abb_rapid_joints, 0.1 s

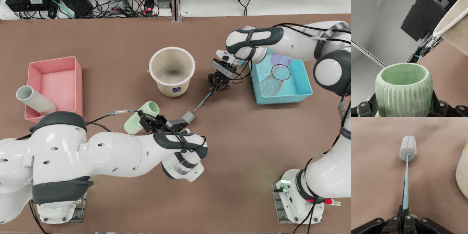R joints 2 43 23 -102 29 118 -133, 451 -174 42, -54 47 -70, 68 73 -3, 2. L joints -84 40 0 -109 61 76 -104, 300 137 169, 79 61 -5, 36 -52 -77, 73. Camera -62 -14 1057, 35 2 -94, 0 -100 -2
T_ROB_R: MoveAbsJ [1.8,43.4,22.7,-102.4,28.5,117.8,-133.4], vmax, fine, tool0;
T_ROB_R: g_MoveTo 1.7;
T_ROB_L: MoveAbsJ [-83.9,40.1,-0.3,-109.4,60.9,76.5,-103.5], vmax, fine, tool0;
T_ROB_L: g_MoveTo 73.4;

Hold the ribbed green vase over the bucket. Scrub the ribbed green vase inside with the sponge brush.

T_ROB_R: MoveAbsJ [1.1,46.4,23.9,-100.4,31.3,118.9,-134.4], vmax, fine, tool0;
T_ROB_R: g_MoveTo 0.0;
T_ROB_L: g_MoveTo 32.9;
